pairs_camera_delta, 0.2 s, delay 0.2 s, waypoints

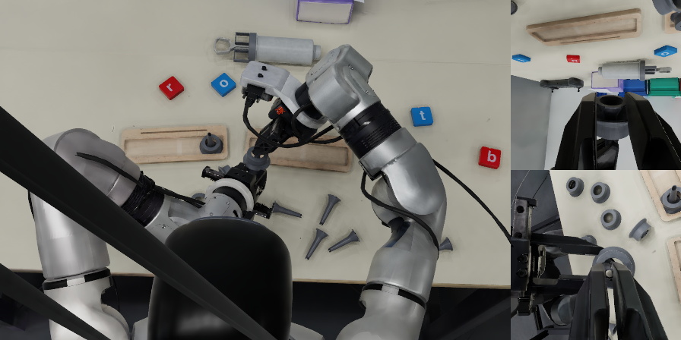R 6 -32 886, -60 50 62, 26 -61 75, 6. L -2 1 913, 28 -40 87, -94 -31 16, 21. Camera 955, 0 -40 -91

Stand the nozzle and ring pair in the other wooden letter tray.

R: position x=+2 y=+0 z=+0 rotation rx=+0.6 ry=+0.6 rz=+0.1 grip=-6 | L: position x=+0 y=+1 z=+0 rotation rx=+0.1 ry=+0.0 rz=+0.1 grip=+30
